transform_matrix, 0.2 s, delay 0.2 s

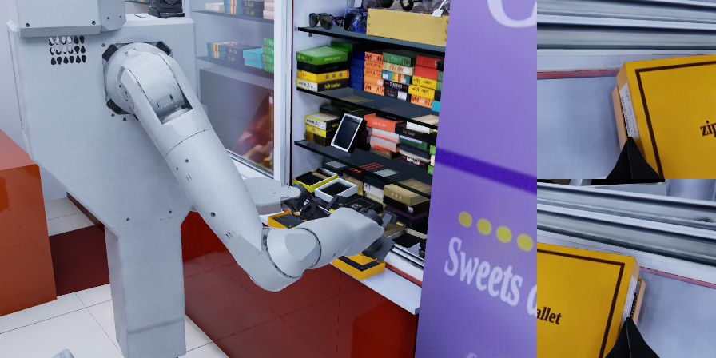R 642 -146 71, 53 44 -73, 42 -88 -23, 0. L 605 -9 65, 66 -18 -73, 1 -97 25, 0. Base. Camera -338 -1432 883, 41 84 -34, 90 -44 0
right matrix: 0.743 0.415 0.525 0.642 0.183 -0.880 0.438 -0.146 0.644 -0.229 -0.730 0.071; gripper: 0.000
left matrix: 0.749 0.013 0.663 0.605 0.173 -0.969 -0.176 -0.009 0.640 0.246 -0.728 0.065; gripper: 0.000
base: 0.000 0.000 0.000

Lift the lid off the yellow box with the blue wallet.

right matrix: 0.750 0.389 0.535 0.633 0.156 -0.890 0.428 -0.100 0.643 -0.237 -0.728 0.070
left matrix: 0.755 -0.006 0.656 0.601 0.150 -0.972 -0.181 0.037 0.639 0.235 -0.733 0.065
base: 0.000 0.000 0.001
